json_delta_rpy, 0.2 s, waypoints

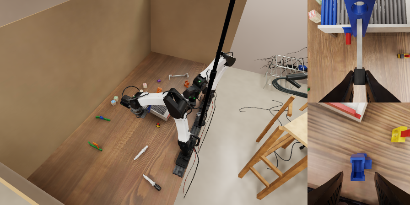R 118 -99 55, 24 7 -97, 32 -95 2, 51. L 363 155 120, 12 -50 -86, -98 7 -18, 16. Camera -65 832 1046, 31 -62 -72, -90 -44 0

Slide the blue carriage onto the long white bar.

{"right": {"position": {"x": 1.3, "y": -0.6, "z": -8.0}, "rotation": {"roll": -0.1, "pitch": 0.3, "yaw": -0.3}}, "left": {"position": {"x": -0.1, "y": 0.0, "z": -0.1}, "grip": 0.00}}
